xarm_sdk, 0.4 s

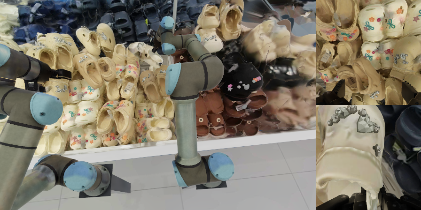R 844 -59 1047, 35 24 -91, 85 -50 19, 21. L 369 369 1343, 48 1 -87, 1 100 1, 88. Camera -106 -26 1891, 50 -3 -87, -6 -100 -1
right.set_servo_cartesian([844.4, -59.1, 1047.3, 167.9, -22.1, 64.1])
right.set_gripper_position(200)
left.set_servo_cartesian([368.8, 369.2, 1343.2, 179.1, 28.9, 178.9])
left.set_gripper_position(849)

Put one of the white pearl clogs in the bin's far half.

right.set_servo_cartesian([844.5, -59.2, 1046.5, 167.7, -22.3, 64.2])
right.set_gripper_position(431)
left.set_gripper_position(850)
